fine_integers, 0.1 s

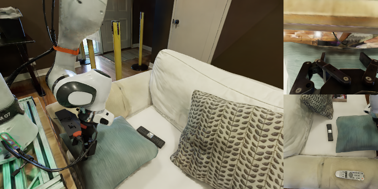R 158 -85 320, -43 -3 -90, -5 100 -1, 85. Camera 114 -491 843, 56 61 -56, 76 -65 5
15802,-8547,32019,659,-26967,221,8460

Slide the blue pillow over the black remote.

18684,-8442,26960,222,-27026,49,8460
